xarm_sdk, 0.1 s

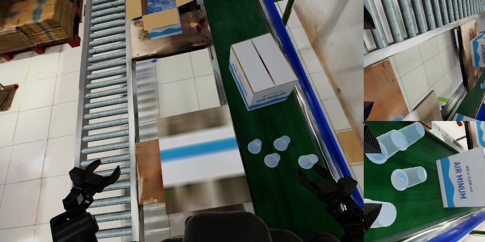R 259 -397 69, 83 20 -52, 12 -98 -18, 71. L 368 443 185, 76 -31 -56, -37 -93 1, 94. Camera 160 -2 1032, 38 12 -92, -9 -98 -16
right.set_servo_cartesian([259.3, -396.7, 69.3, -161.2, -56.8, -8.7])
right.set_gripper_position(643)
left.set_servo_cartesian([367.8, 442.9, 185.1, 178.7, -55.8, -20.7])
left.set_gripper_position(850)

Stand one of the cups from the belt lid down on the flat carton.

right.set_servo_cartesian([253.9, -435.0, 73.5, -175.0, -57.8, -1.0])
